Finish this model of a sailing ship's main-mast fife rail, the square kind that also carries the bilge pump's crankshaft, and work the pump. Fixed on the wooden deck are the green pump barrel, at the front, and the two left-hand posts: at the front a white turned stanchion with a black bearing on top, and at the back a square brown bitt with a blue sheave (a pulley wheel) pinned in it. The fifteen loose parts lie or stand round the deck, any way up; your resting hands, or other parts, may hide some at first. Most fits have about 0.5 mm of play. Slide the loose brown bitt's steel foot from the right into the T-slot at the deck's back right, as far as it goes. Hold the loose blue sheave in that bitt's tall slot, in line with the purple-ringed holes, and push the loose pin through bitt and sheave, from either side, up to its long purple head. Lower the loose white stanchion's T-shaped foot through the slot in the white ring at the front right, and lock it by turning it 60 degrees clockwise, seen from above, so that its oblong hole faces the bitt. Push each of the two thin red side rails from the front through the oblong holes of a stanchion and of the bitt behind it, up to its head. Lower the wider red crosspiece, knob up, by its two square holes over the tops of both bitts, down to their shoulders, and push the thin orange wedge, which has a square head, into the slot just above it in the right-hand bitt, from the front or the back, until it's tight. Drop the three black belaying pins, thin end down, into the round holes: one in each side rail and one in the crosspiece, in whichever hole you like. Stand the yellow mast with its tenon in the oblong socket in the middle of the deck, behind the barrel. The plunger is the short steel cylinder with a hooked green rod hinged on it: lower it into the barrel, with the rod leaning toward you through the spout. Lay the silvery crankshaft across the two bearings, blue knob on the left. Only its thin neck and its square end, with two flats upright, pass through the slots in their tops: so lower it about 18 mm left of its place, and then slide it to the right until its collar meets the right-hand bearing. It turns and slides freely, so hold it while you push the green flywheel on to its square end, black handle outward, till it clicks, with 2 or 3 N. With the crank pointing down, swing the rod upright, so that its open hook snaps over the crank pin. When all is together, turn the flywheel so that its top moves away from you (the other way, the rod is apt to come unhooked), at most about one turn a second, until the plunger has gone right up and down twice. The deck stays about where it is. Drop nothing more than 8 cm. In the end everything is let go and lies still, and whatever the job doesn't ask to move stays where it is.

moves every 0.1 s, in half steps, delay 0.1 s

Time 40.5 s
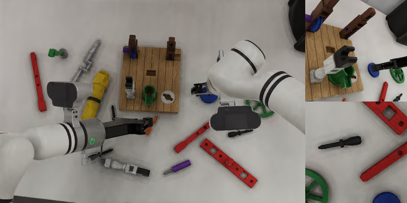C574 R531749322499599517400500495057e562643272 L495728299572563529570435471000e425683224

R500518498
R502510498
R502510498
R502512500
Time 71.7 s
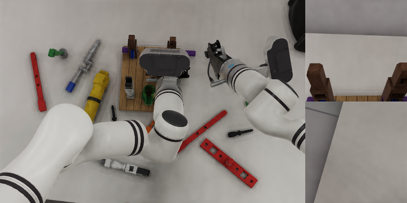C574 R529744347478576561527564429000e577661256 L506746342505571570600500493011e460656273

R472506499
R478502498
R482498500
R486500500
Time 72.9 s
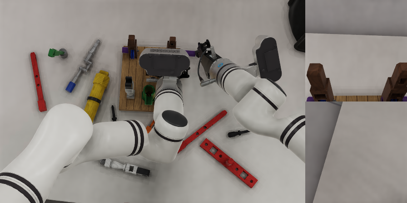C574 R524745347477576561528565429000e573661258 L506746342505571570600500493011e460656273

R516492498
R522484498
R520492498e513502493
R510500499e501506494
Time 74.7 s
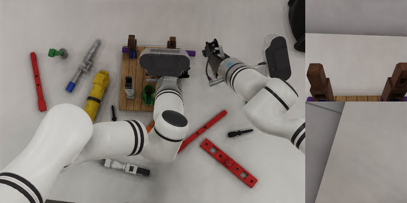C574 R528743347477576560528565429000e577661256 L506746342505571570600500493015e460656274

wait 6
R485496473495502511500 L499486492
R472492447488506521500 L498474486
R467490419481510528532 L494458485
R463486405479510532532 L492448483500498500500
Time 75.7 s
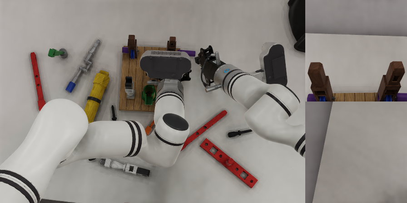C574 R522741339470576557519563425004e580663252 L507742339506571570600500492015e458654276

R457486398478510535524e525536431 L483436474482498502500
R459488398474512535506e514540428 L470426469466498504500
R445490385468512538500 L466432480468512505500
R443486382468510538500 L468452479475524507500
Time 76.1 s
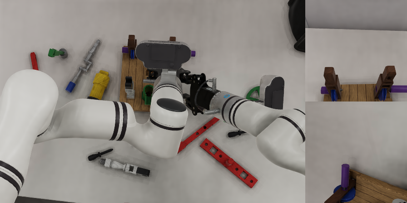C574 R512737319453575546498552414031e585669240 L504730332506582557599500489015e450644283

R448486393469510532500 L467470473479538506500e420466519
R455490400469508528500e489530437 L468476469481550506500e413474510
R458488412473506525500e484530441 L462484466485550506500
R459490420474508523500 L464484466490552503500
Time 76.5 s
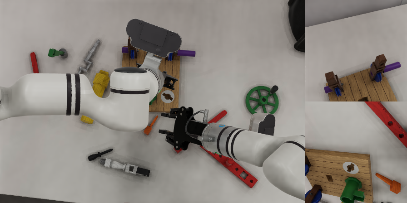C574 R501733298439572534483530406031e585673229 L499724324517590540590503456015e434636287

R457488420474506523500 L464488464494554501500
R454488412470504523500 L462492464496554498500
R461490424474504519500 L464494464497554494500e415494473
R469490439477504515500e482514462 L466496464499554492500e418502469
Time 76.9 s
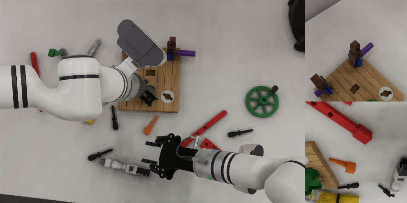C574 R492730281429566523476508403031e583676220 L493721316531592526562501422015e418631285

R484496468487504507500e485510475 L466504466501550490500
R493498489 L470506467502546486500
R500502498 L470518467506530477500
L468530465505514471500
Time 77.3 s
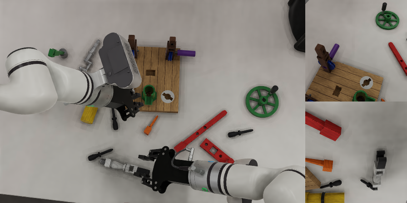C574 R489729275426564519474500403031e581678216 L487722308546587514527501404015e403632277

L472538467503504473500
L480538480503494473500
L491522491500494484500e477544452
L495510494495494494500
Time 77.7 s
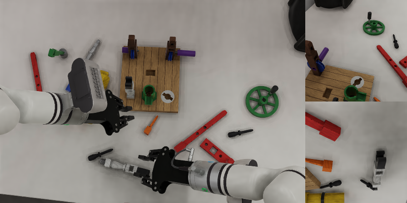C574 R489729275426564519474499403031e581678216 L483729303562577515522501402015e392641265

L504498502
hold
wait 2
R498530500
R496558502502498500500
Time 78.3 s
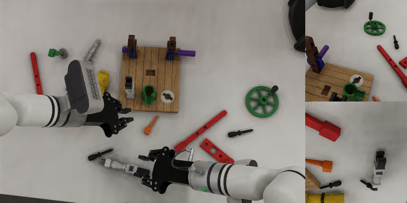C574 R489731275426564520474500403031e581678216 L483729303563576515523500403015e391643263

R492566501
R488554503
R488542503
R490526503
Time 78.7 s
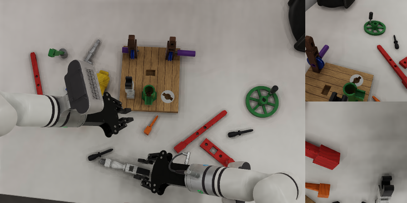C574 R488744276426565519475501403031e578679216 L483729303563576515523500403015e391643263

R488518503
R486518504
R486516504
R486512504e504498520
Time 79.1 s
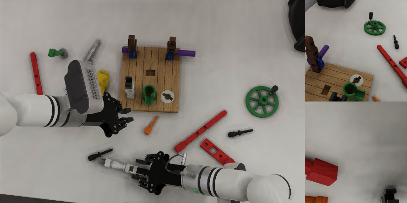C574 R487749276426565519475500403031e576680217 L483729303563576515523500403015e391643263

R488508503e508496521
R499506506
R498506504
R496506502
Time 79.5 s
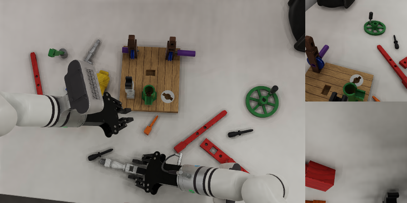C574 R485751276426564519475500403031e576680219 L483729303563576515523500403015e391643263

R492506503
R492506503e504496518
R492504503e508494519
R501502506
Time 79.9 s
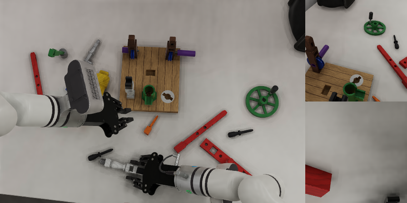C574 R483752276426564519475500403031e575680221 L483729303563576515523500403015e391643263

hold
R500498500500500500468
R500498500500500500468
R500500500500500500482
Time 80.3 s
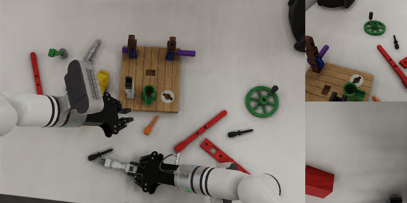C574 R483752277426564519475500403018e576680222 L483729303563576515523500403015e391643263

R500500500500500500483
R500500500500500502483
R500500500500500502483
hold
hold
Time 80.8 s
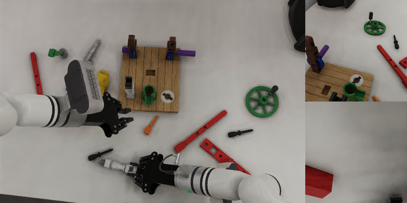C574 R483752276425564519475500403018e576680222 L483729303563576515523500403015e391643263

hold
hold
hold
hold
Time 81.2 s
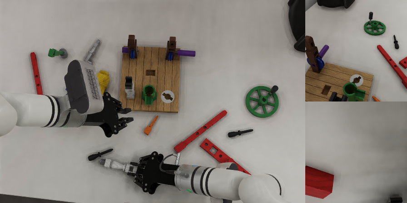C574 R483752277425564519475500403018e576680222 L483729303563576515523500403015e391643263

R500488500
R500478500
R500470498505494493490
R503466494509490489490
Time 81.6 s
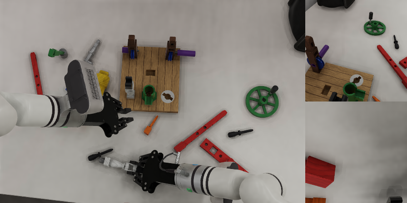C574 R483749277426564520475500403018e577679222 L483729303563576515523500403015e391643263

R505470489520478480490
R508482483527470469490
R509480487532462464490
R509478493534458464490
